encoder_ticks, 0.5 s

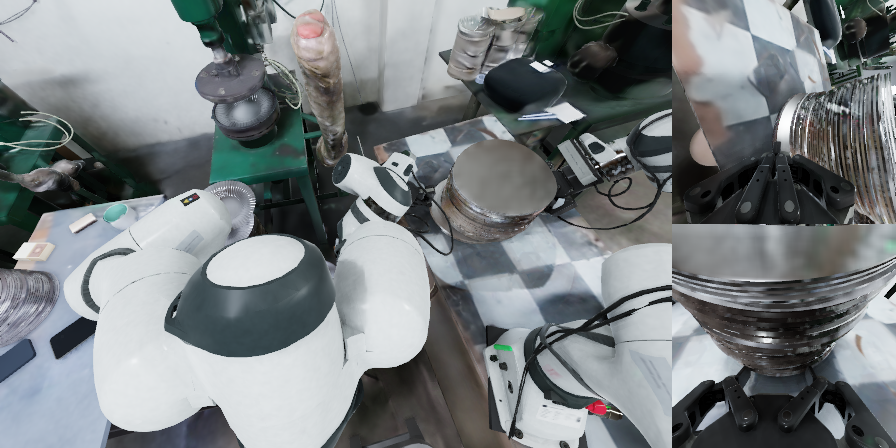R joints -88 62 63 -128 -24 124 -112, 427 -371 15, -20 69 -69, 96 28 1, 90. L joints 56 -62 -114 -136 -142 129 30, 375 -113 26, 32 -63 -71, 6 -73 68, 1. Camera -99 -9 708, 46 19 -87, 21 -97 -10
1042,2751,2769,595,1773,3455,775,90,2689,1341,747,504,432,3520,2388,1

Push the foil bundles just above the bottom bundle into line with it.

1042,2739,2772,564,1765,3489,793,90,2708,1325,736,526,429,3525,2373,0
